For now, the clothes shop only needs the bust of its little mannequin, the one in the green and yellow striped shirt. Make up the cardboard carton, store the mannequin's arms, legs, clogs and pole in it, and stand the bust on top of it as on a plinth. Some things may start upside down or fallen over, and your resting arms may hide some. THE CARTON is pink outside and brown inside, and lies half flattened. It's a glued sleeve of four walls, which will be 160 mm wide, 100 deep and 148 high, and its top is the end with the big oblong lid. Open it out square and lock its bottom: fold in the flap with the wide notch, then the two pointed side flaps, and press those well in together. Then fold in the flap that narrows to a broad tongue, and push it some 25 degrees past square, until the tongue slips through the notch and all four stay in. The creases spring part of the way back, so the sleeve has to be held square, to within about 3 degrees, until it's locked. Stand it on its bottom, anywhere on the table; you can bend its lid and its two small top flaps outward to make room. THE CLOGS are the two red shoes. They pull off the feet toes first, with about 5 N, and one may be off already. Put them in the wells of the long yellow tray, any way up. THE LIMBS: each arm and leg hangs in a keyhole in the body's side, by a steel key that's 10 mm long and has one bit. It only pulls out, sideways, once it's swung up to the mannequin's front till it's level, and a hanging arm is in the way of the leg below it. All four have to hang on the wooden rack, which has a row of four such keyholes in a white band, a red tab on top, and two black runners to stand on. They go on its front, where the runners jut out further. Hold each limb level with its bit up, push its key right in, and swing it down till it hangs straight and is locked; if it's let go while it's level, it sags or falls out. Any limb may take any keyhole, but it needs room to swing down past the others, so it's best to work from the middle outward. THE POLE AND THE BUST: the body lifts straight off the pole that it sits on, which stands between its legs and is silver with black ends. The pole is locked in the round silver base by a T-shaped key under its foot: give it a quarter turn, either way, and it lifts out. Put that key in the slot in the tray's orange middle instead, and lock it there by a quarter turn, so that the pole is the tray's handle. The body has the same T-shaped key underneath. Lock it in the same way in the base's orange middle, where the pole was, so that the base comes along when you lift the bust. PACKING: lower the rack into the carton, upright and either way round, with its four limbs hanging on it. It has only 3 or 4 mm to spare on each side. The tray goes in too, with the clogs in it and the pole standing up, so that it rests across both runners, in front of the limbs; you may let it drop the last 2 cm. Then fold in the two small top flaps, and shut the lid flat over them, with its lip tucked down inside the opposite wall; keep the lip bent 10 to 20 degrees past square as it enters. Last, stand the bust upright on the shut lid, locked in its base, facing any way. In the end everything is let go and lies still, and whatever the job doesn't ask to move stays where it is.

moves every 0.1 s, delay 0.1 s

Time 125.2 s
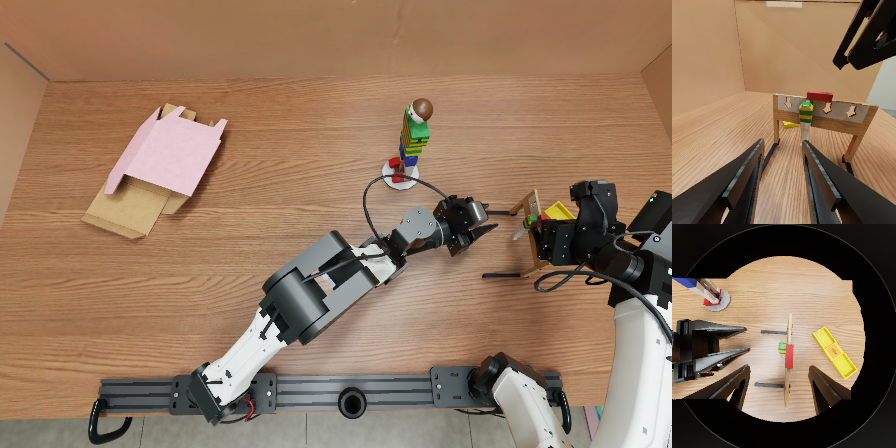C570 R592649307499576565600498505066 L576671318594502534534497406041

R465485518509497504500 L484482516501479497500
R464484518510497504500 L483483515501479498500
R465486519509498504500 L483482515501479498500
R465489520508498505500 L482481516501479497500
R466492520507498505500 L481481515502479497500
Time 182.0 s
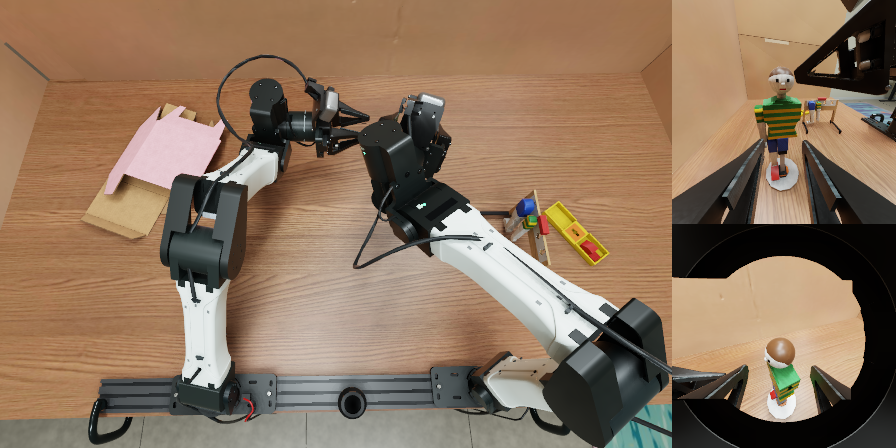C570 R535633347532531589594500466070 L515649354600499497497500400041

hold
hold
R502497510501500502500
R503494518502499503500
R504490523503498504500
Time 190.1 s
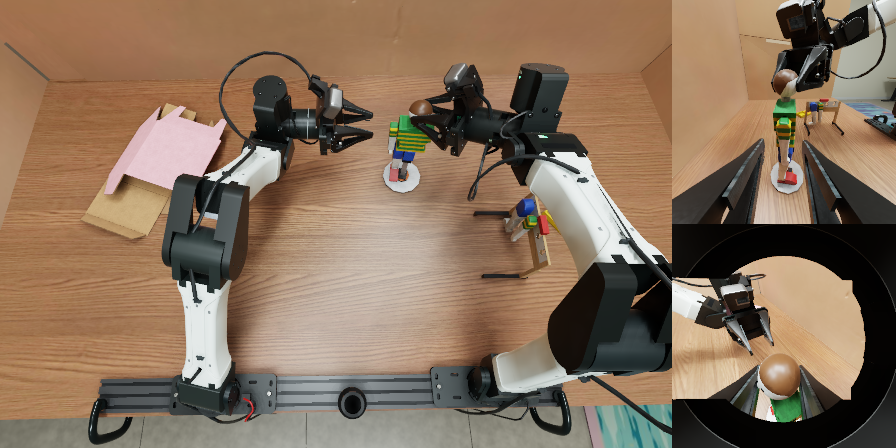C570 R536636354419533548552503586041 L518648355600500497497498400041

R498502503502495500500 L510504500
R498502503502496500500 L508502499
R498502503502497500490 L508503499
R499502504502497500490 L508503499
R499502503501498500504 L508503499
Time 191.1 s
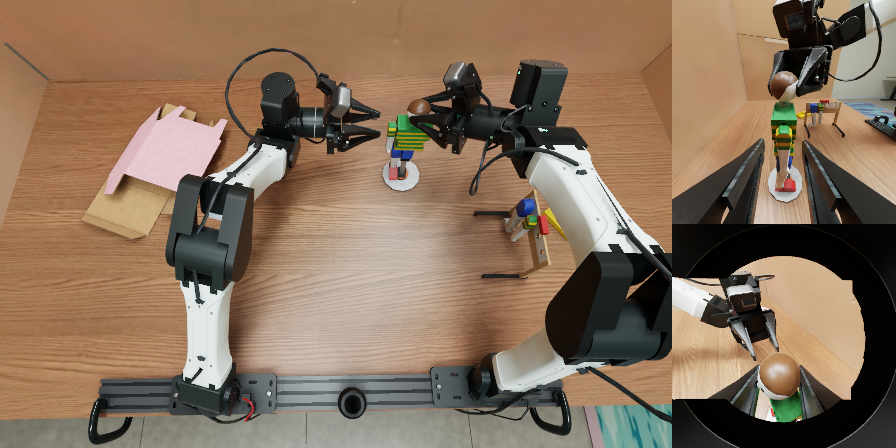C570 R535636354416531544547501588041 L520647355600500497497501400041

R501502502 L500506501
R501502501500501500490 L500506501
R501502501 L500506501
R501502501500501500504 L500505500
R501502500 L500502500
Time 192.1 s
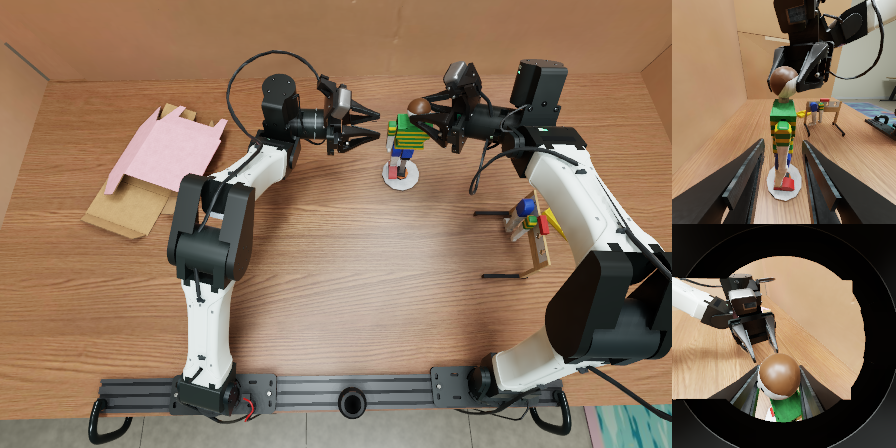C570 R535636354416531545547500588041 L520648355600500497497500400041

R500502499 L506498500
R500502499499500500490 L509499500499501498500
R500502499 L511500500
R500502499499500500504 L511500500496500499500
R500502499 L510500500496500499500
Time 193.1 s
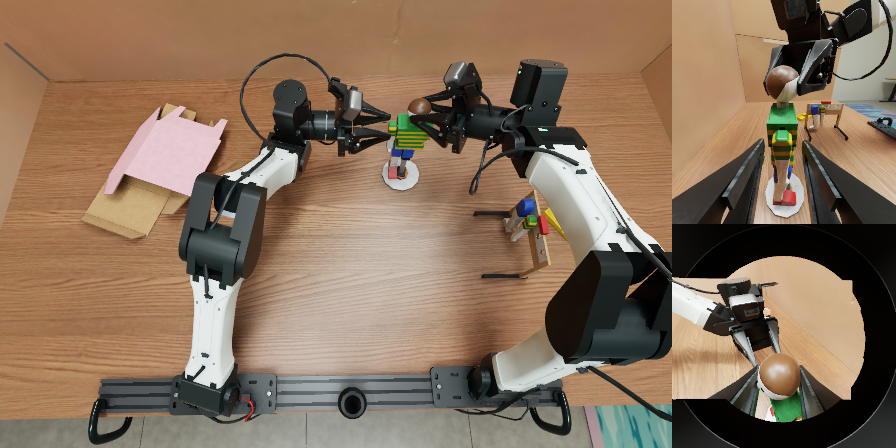C570 R535636354416531545547501588041 L526649355600498496496501400041

L502499501
R500501499499500500490
R500502499
R499501499499500500504
R499501499
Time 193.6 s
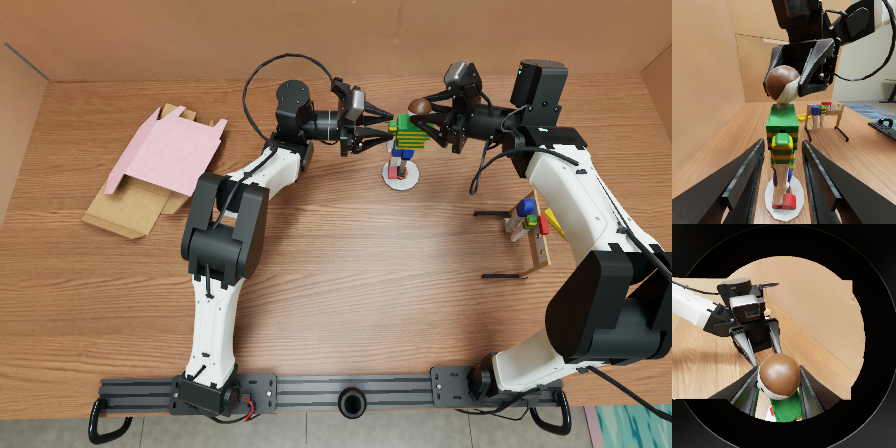C570 R535636354416531545547501588041 L527649355600498496496500400041

hold
R500501499499500500490
R500501499499500500504 L500500500500500500470
R500501500 L500500500501500500470
L500500500501500500486
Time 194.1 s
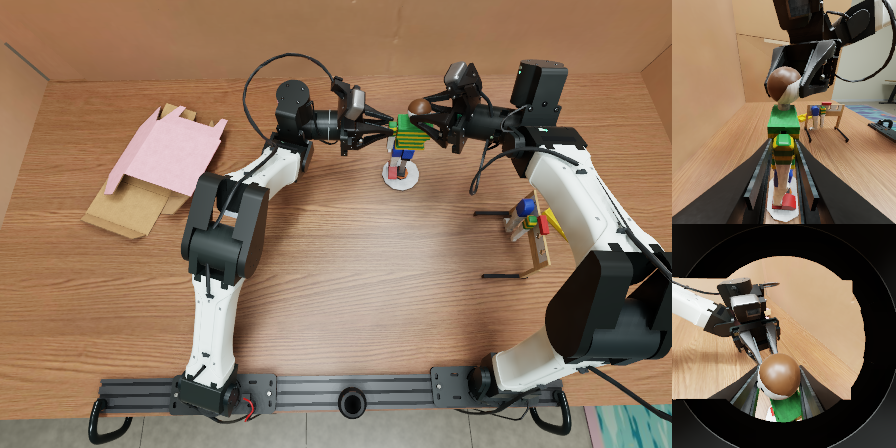C570 R535636354416531545547501588042 L527649355600498496496499400019

L500500500501500500493
L500500500501500500493
L500500500501500500493
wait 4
L500500500478500500490
L500500500455501501490
L500501500435502502490
L500501500425502503490
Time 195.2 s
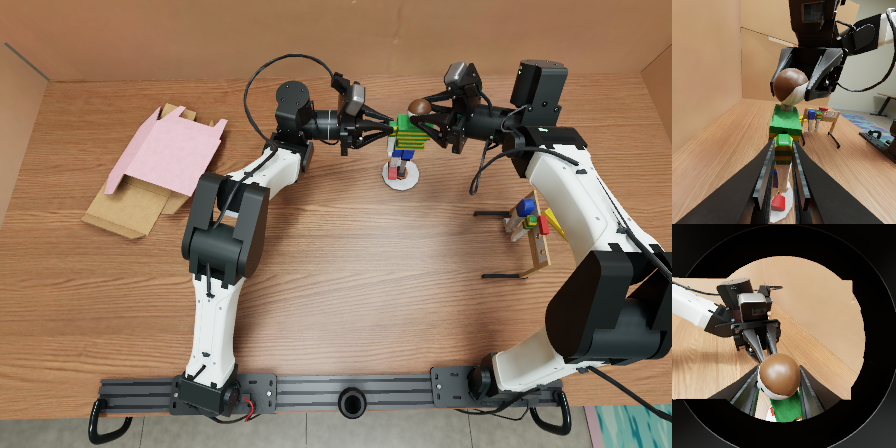C570 R535636354416531545547501588042 L527649355600497496496471404019

L500501500421502503490
L500500500418502503490
L500500500416502503490
L500500500416502503490
L500500499438502502490
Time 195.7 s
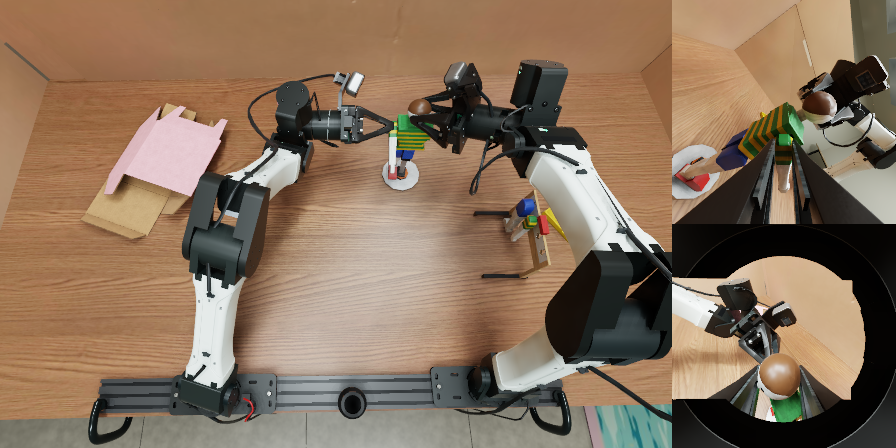C570 R535636354416531545547501588042 L527649355600497497496406467019

L500500499461501502490
L500500499479501501490
L500499499489501500490
L500499499493500500490
L493501496494501501490
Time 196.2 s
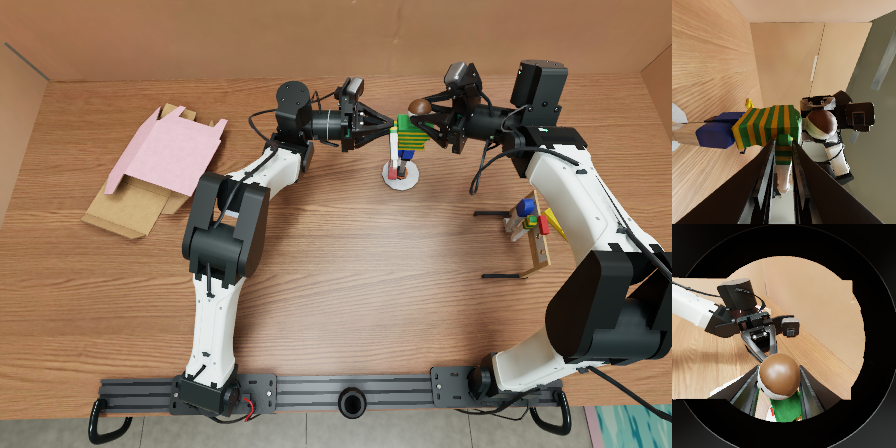C570 R535636354416531545547501588042 L527649355600497496497400498019

L487503493495502501490
L485498492498502501490
L485492491
L483491491500502501490
L483490491
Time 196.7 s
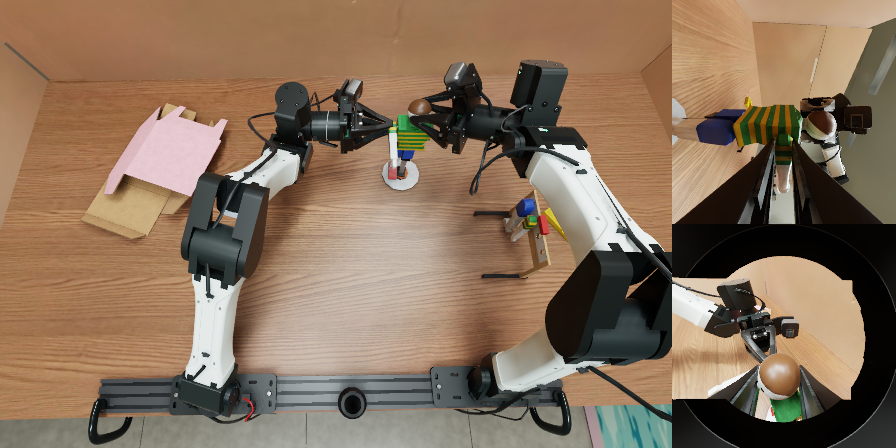C570 R535636354416531544547501588042 L526649355600498497498400502019

L486492493502503500490
L490494495502502500490
L493496497
L495498500
L495499502
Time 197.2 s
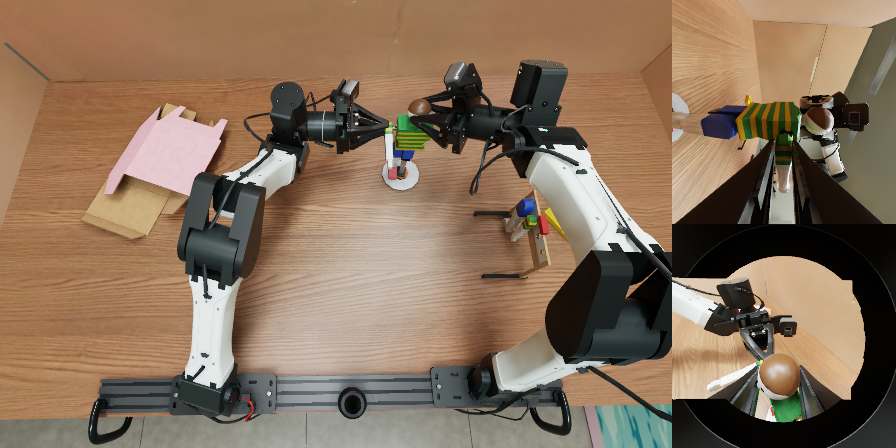C570 R535636354416531544547501588042 L525649355600498496498400502019

L495499501
L495499501
L495500501
L495500501
L495500501
L495500501
L495500501
L495500501
L496500501
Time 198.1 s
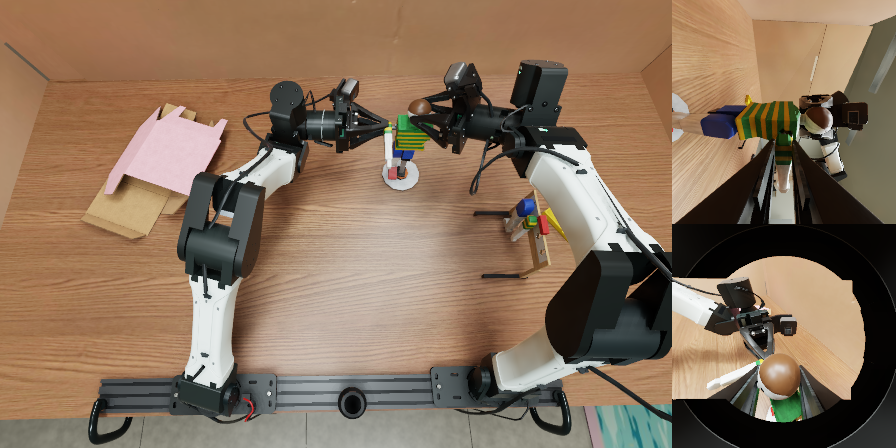C570 R535636354416531544547501588042 L524649355600498496498400501019

L498500501
hold
hold
hold
R500501501500501500529 L496496497
R500501501500501500529 L491493495
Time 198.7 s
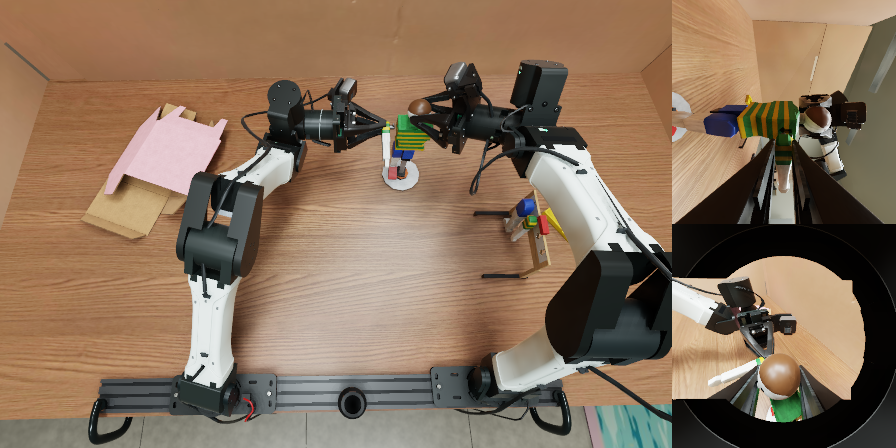C570 R536637355417532546548501588054 L523649355600498495498400501019

R498497499501499500516 L482492494501500500490
R497488498503498501500 L474491493502500500490
R498481495504498502500 L466491486
R499477494506498502500 L462490479
R499474493506498502500 L465489477
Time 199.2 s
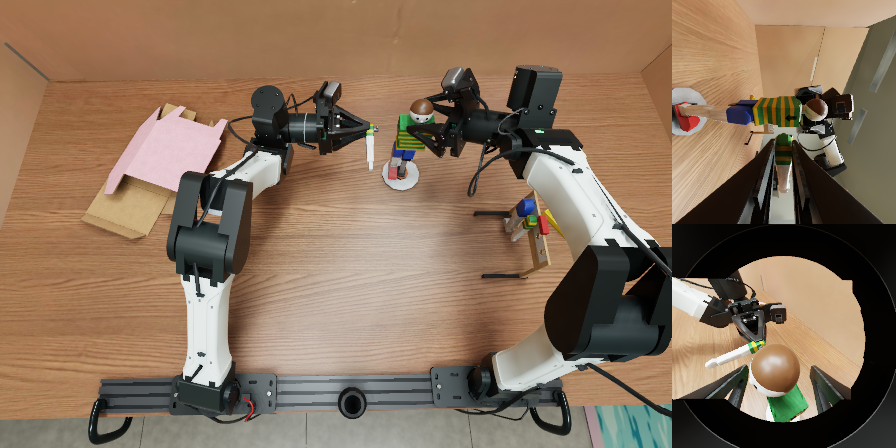C570 R536640355418534546550503587070 L512652354600498497498400497019

R501472491506498501500 L477487467
R503471489507498501500 L488487457498501500490
R505470490508498501500 L495485453
R507471490507498502500 L506483455
R508473489506497502500 L515484457498500500490
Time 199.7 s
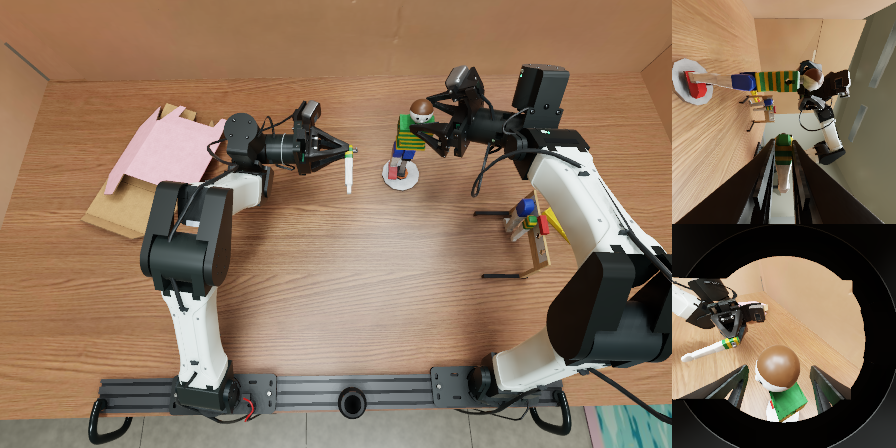C570 R538638354418534547550502587070 L505651341600498497498400499019

R509474488506497501500 L523485457499499500490
R505473490507497501500 L522485467
R506475488507498501500 L523486469504498499490
R508480485505498501500 L523488468503497499490
R511486481503499501500 L527488461502497500490
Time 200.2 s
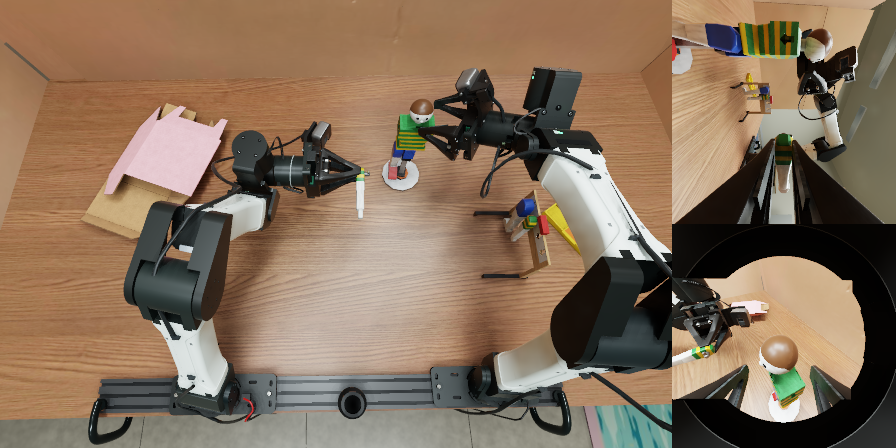C570 R542637351418535546550504586070 L512649327600498496498400502019

R507489484503498501500 L521487471502498500490
R510492483501502500500 L521487473504497499490
R514493481499506498500 L524490471503497499490
R520494479497510497500 L530491463502498500490
R516491486500509497500 L522489472503498500490
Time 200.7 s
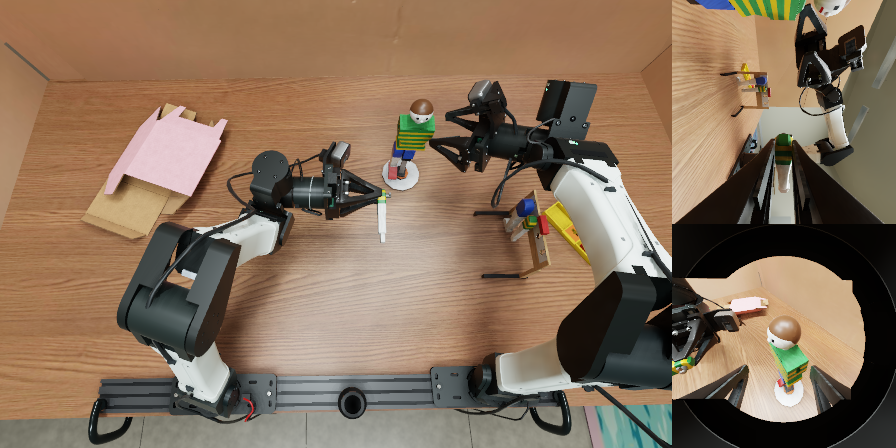C570 R547639345422539549555507583070 L523648315600499495499400503019

R517495486499510497500 L522489475503496499490
R519500483496512497500 L525492474502496499490
R524501481494514496500 L532493467501497500490
R517496486497511497500 L522491476502497499490
R517496487498511497500 L522488480503496499490
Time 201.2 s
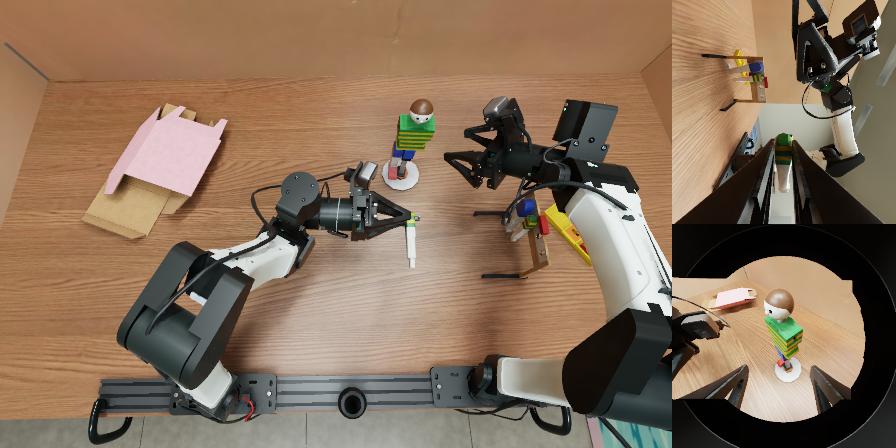C570 R555642340431546556567509574070 L533646305600500494500400502019

R519500484496512496500 L526489480503496498490
R523502481494515496500 L535487474504497498490
R517498486497511497500 L525487480504497498490
R517498487497511497500 L526491486503496498490
R519500485496512497500 L531494488502496499490
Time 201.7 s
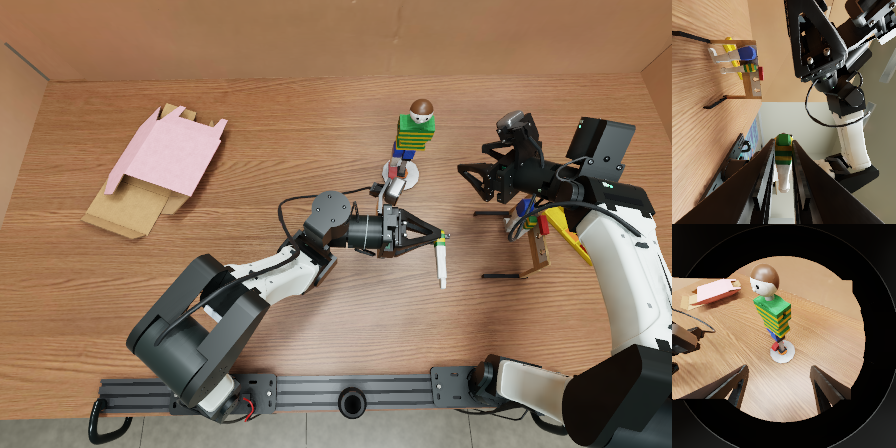C570 R562645334442554561577510563070 L544646299600500496500400501019

R522502481495513496500 L539498485502497499490
R518499485497511497500 L533503489501497500490
R518499485497512497500 L533508493500496501490
R520502483496513496500 L536507494500496500490
R523503479495515496500 L542507491501497500490
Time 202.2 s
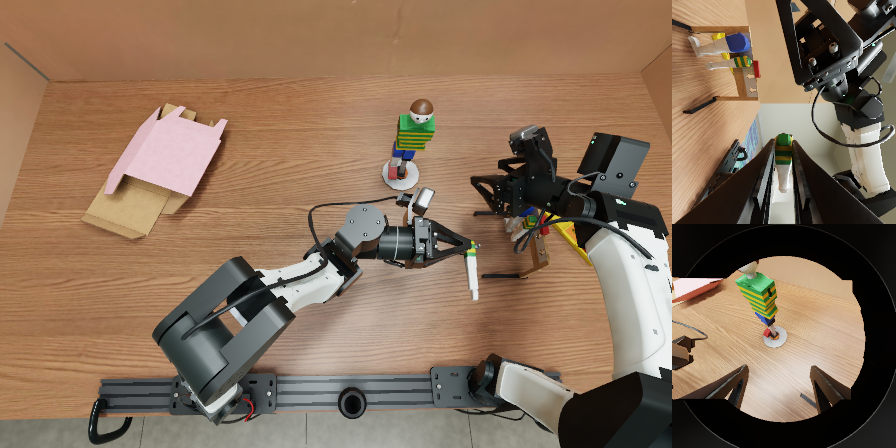C570 R569648328454562564586511550070 L558647294600500496500400500019

R517499486497511497500 L529505492
R517500486497511497471 L528507498501497500490
R519502484496512496471 L532511503501497500490
R523504480495514496486 L539517502
R517500486497511497500 L527513498
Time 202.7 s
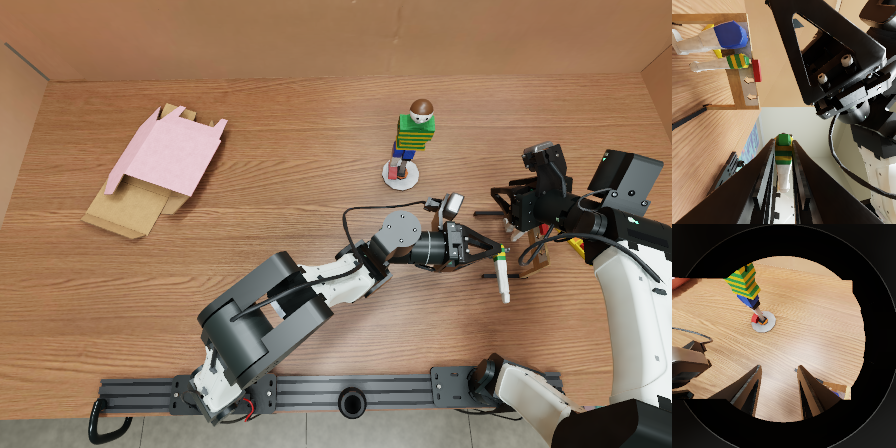C570 R577651321467569564593510536041 L572653294600500497500400499019

R518501486497511496500 L524513503
R519502483496513496500 L526514511
R523504479495515495500 L531521514
R524503480495515495500 L527525515
R523503481495514495500 L522523515499500501490
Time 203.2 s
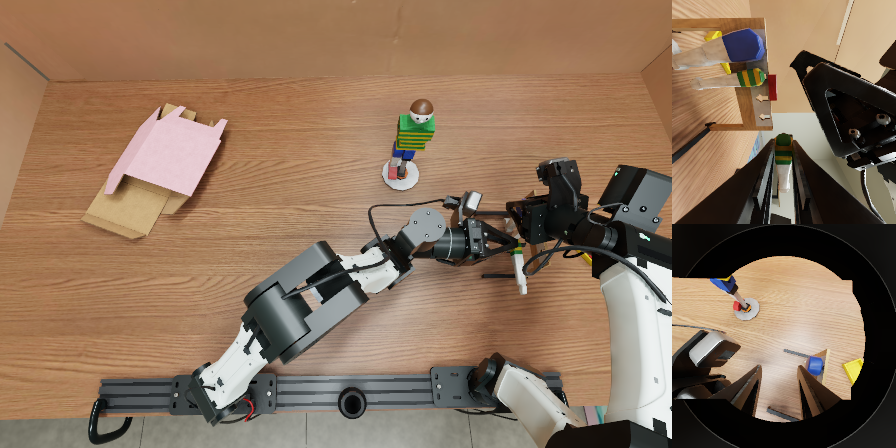C570 R584654315481576562598507521041 L582661300600500498500400500019

R520503484496513496500 L517517514
R517501486497511496500 L513512512
R512500489498509497500 L509508508499500499490
R512498491499508498500 L504504505
R512497492499508498500 L501502502
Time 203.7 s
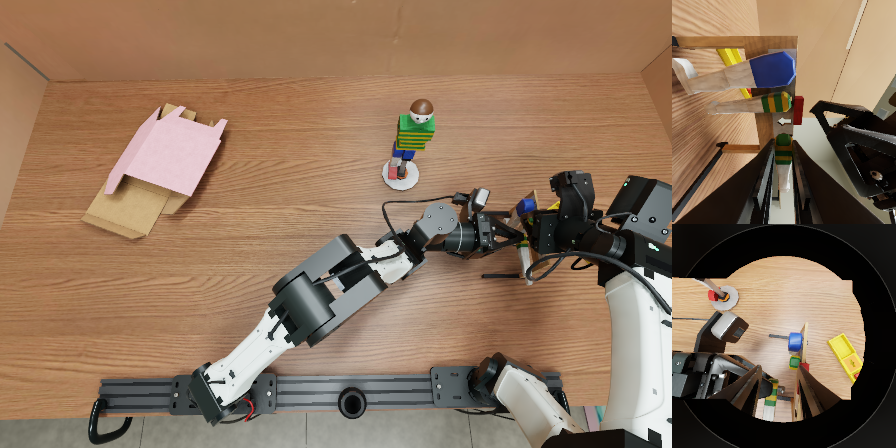C570 R591657310492581558600504509041 L588668305600501498501400500019

R512496493500507498500
R511495494500506498500 L500497500
R510494494500506498500 L500497500
R510493495501505498500 L500497500
R510492496501505497500 L500498500
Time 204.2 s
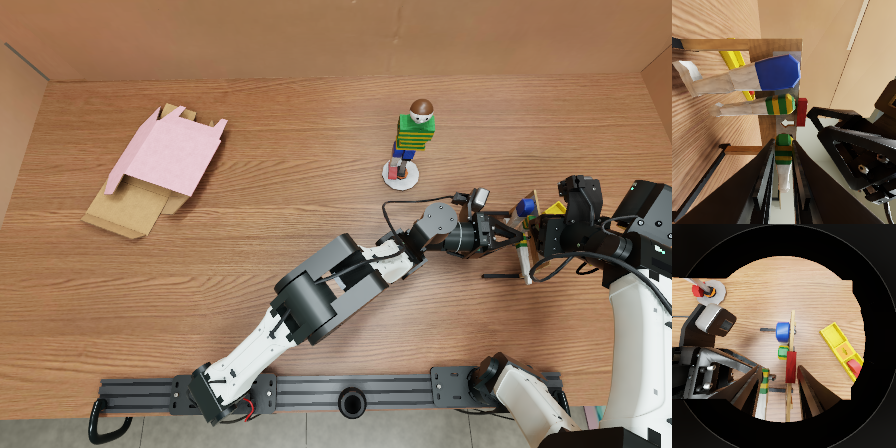C570 R595658308497583555600502502041 L588668305600501498501400500019

R508491498502504498500 L500498500
R505490499502503498500
R503490500503503499500
R503489501503502499500
R502489502504502499500
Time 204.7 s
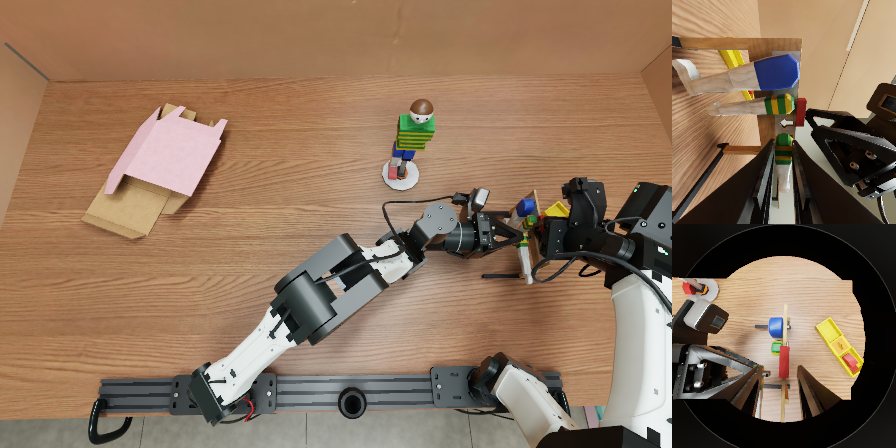C570 R596659307499584554600501500041 L588668305600500498500400501019

R502489502504502499500
R502489502503502499500
R502491502503501499500
R502494502
R501496501
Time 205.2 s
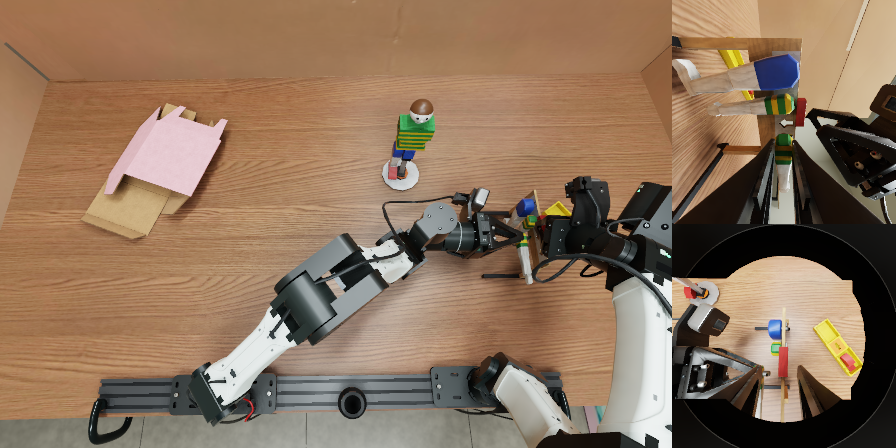C570 R596657307500583556600501498041 L588668305600500498500400501019

R501497502
R501498502
hold
hold
hold
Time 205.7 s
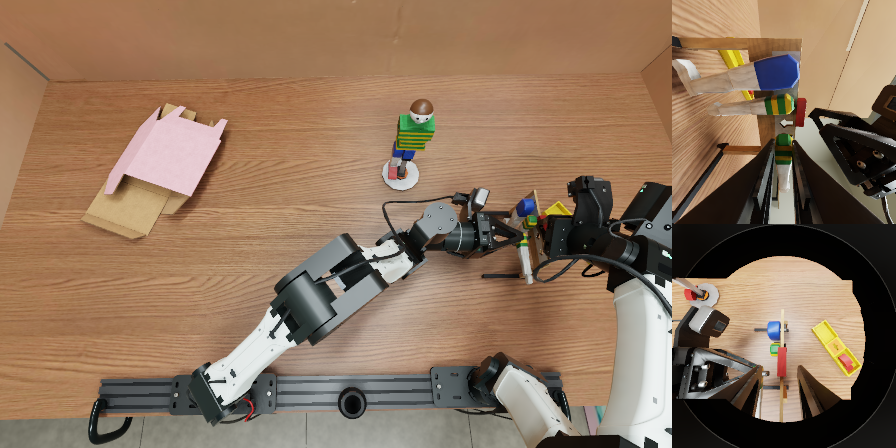C570 R597656307501583556600500498041 L588668305600500498500400501019

R499504505 L502499501
R498508509500498500500 L504499501
R497513510 L505500501
R496515506497498502500 L504504501
R494517504496498502500 L504508500
R494517504497498502500 L505510500498500503490
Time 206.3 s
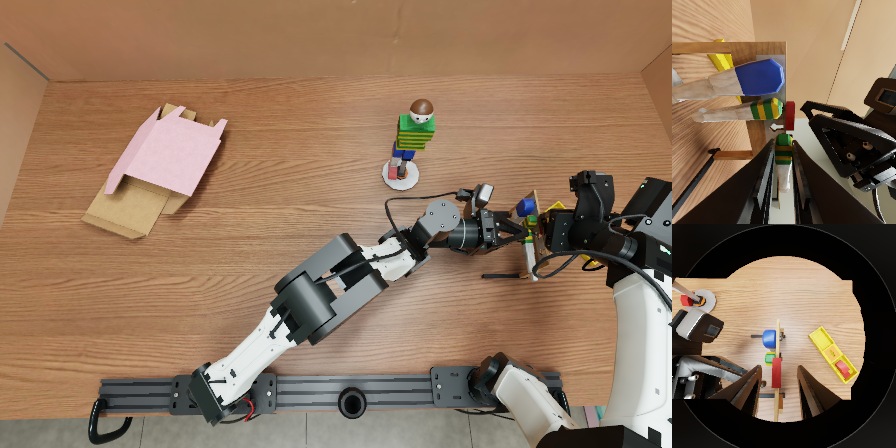C570 R598656310502581559600499498041 L589665306600498498498400499019

R494519504496499502500 L506510500498499503490
R493520501495499503500 L505509499
R494522498495500503500 L504508498
R496523497496500502500 L504509498
R495522496495500502500 L503509498
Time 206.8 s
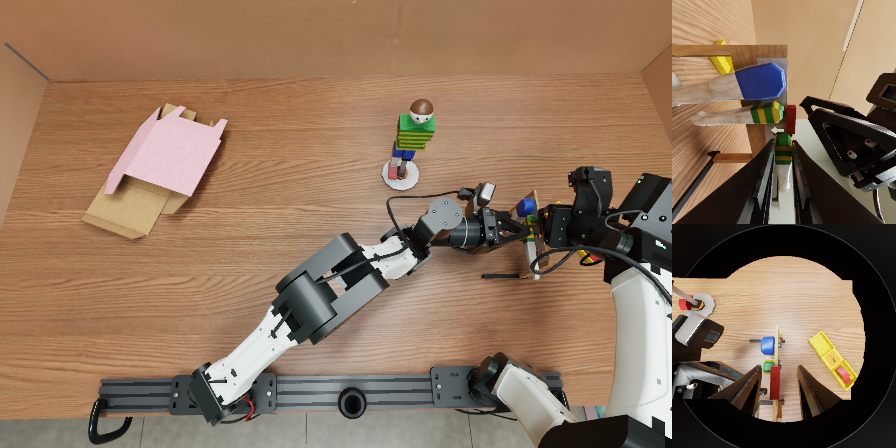C570 R599657313503579561600498498041 L590665306600499498499400500019

R494521495494500503500 L503509497
R495519495495500502500 L503510497
R495518495495500502500 L502508498
R494518495495500502500 L502506499
R494518494495499502500 L502502498
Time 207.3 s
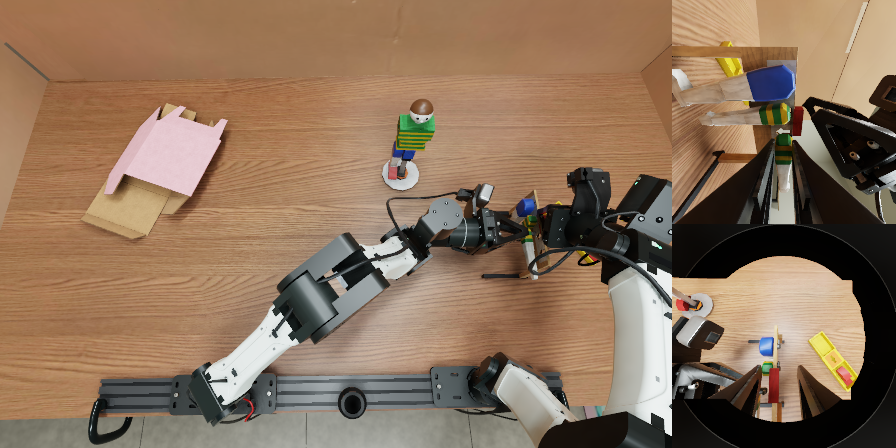C570 R599659313502580560600499498041 L590667307600501499501400501019

R495514496496499502500 L501500498
R497508498497499501500 L501500497
R498504499 L501500497
R499502499 L501500498
hold
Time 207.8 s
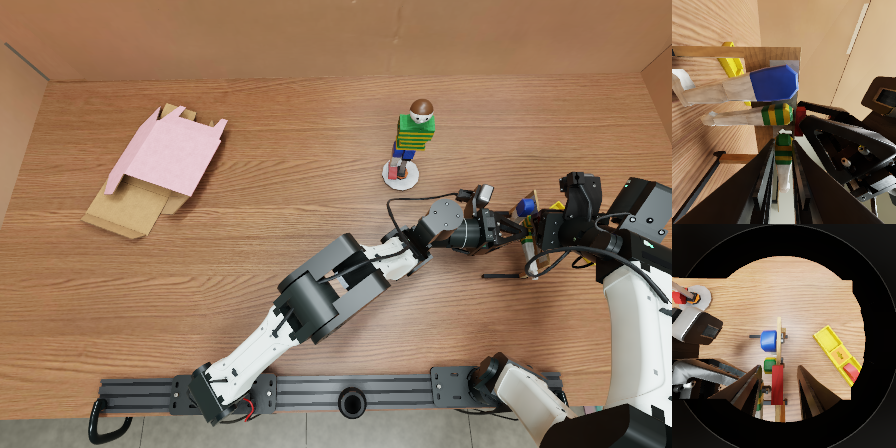C570 R598662312501582557600500498041 L591667306600501499501400501019

hold
hold
R499501499500500500460 L503500498
R499501499500500500460 L505501497
R500500500500500500485 L505500497
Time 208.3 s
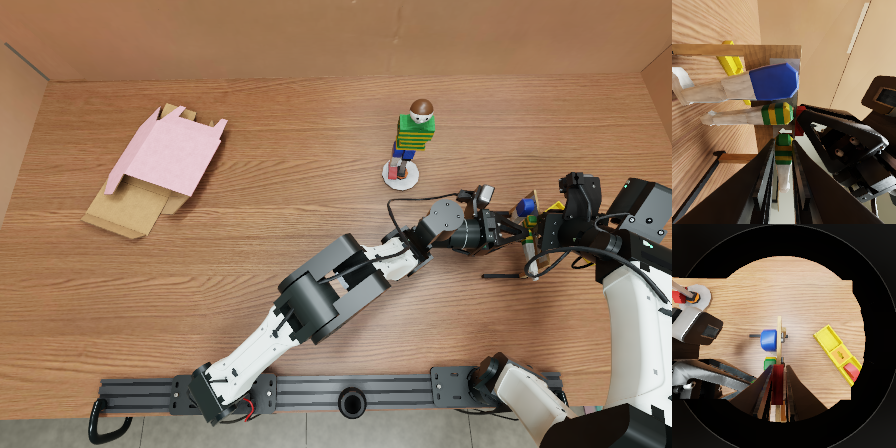C570 R597662312501582557600500498011 L591667306600501499501400501019

R500500500500500500490 L503501499
R500500500500500500490
R500500500500500500490 L500500502
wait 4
L501500501
L502500501
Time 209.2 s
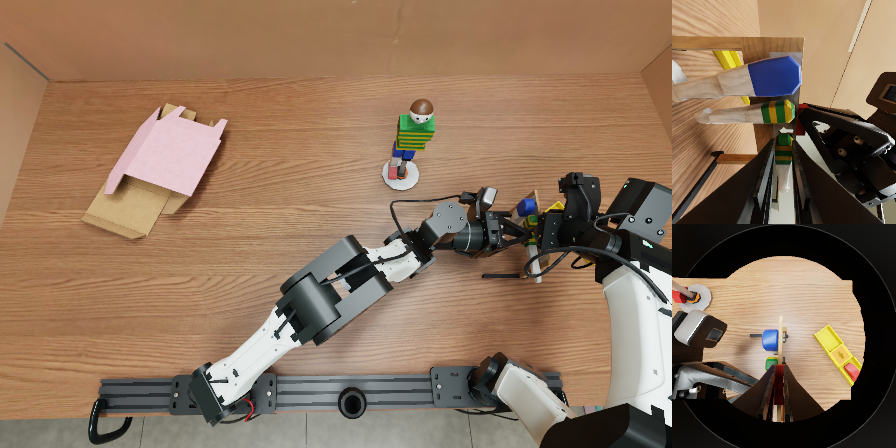C570 R597662312501582557600500498011 L592668305600501499501400501019

L503500501
L503500500
L502500500
hold
L501500498
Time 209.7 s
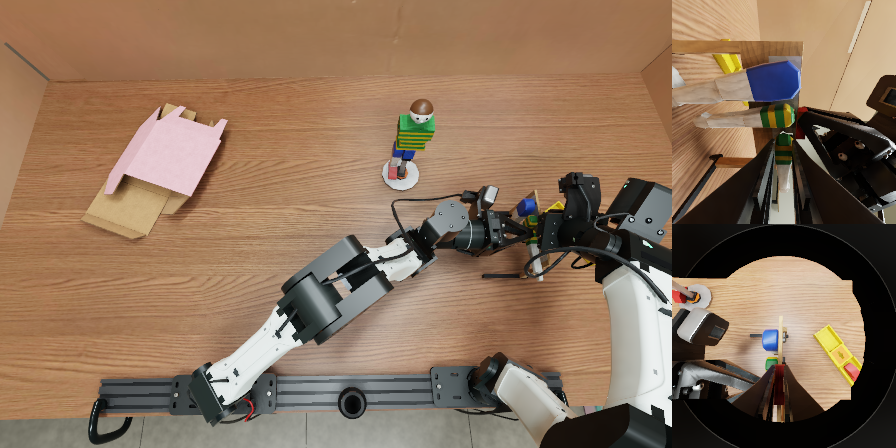C570 R597662312501582557600500498011 L593667306600500499501400501019

hold
L501500498
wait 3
L502500500
L504500499
L506500499
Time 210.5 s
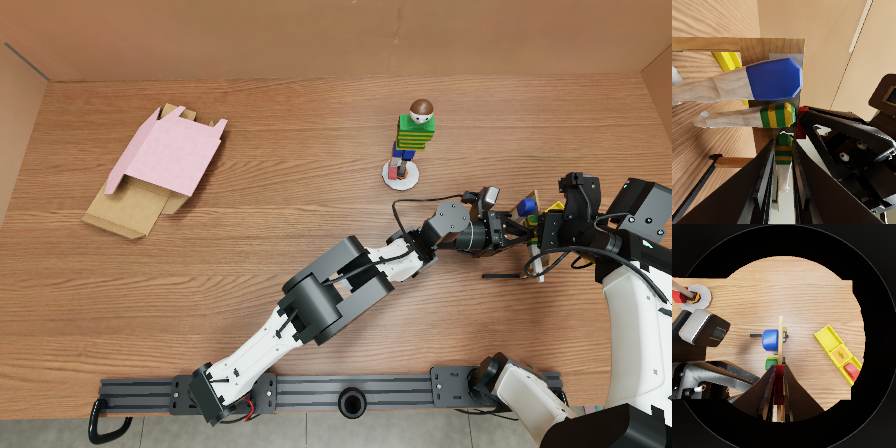C570 R597662312501582557600500498011 L593667306600501499501400501019

L506500499
L506500499
L506500498
L505500498
L504500498
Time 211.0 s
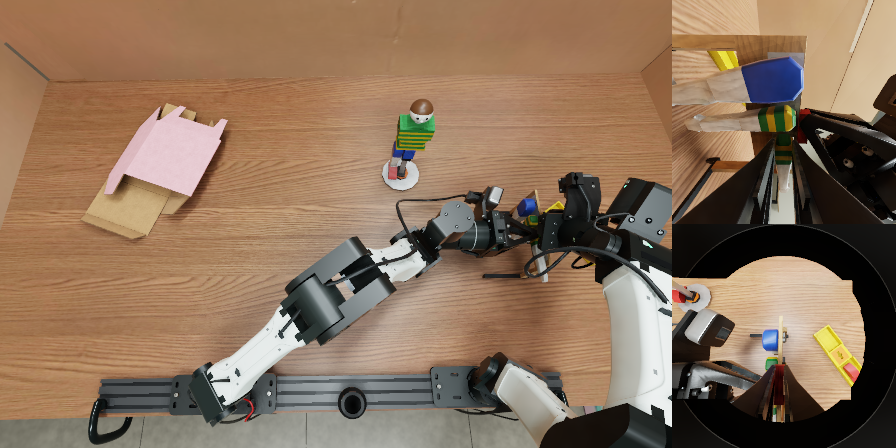C570 R598662312501582557600500498011 L595668306600501499501400501019

L504500498
L504500498
L503500498
L503500498
L503500498
L503500498
L503500498523500499490
L503500498546500499490
L503500498564499499490
L503500498574499499490
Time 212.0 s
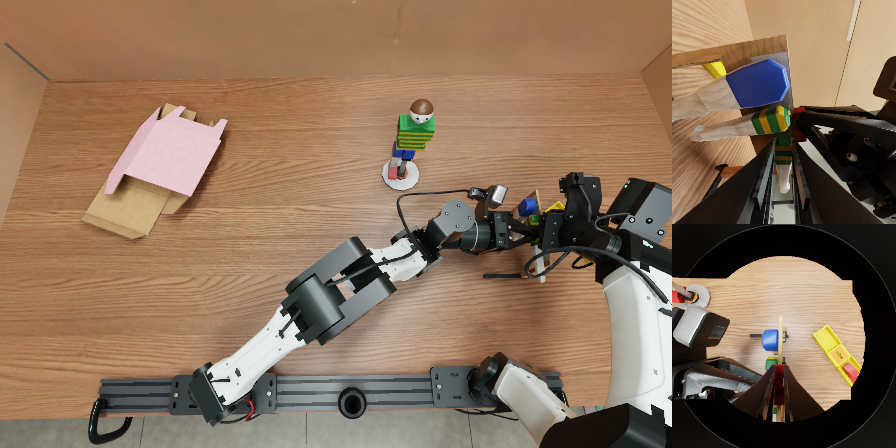C570 R598662312502582557600499498011 L595667306600500499500404471019

L503501498578499499490
R498500500 L502501498580499499490
R498500500 L502501498581499499490
R498500500 L502502498582498499490
R498500500 L502502498560499499490
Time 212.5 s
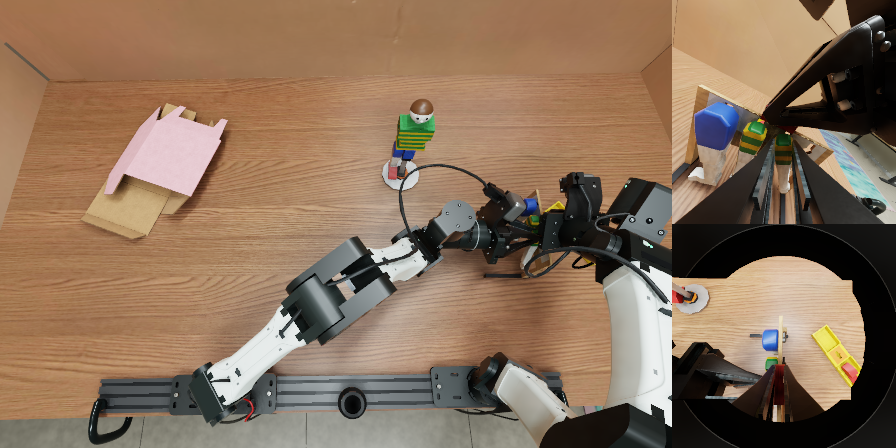C570 R598662312502582557600499498011 L596667306600500498499468405019

R497500500 L501502499537499500490
R497500500 L501501499519499500490
R497500499 L501501499510499500490
R497500500 L501501500505499500490
R497500500 L501502500503499500490
